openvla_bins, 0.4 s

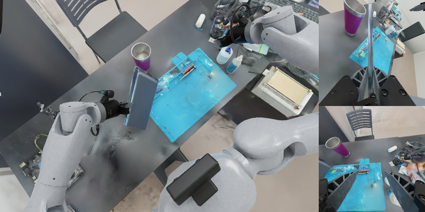R 253 -281 782, -39 -20 90, 80 -56 22, 63. L -119 -3 801, 59 -19 79, 81 15 -57, 11. Camera 953, 0 -26 -97

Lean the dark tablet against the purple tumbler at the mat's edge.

128 128 128 128 128 128 197 133 90 138 128 109 166 0
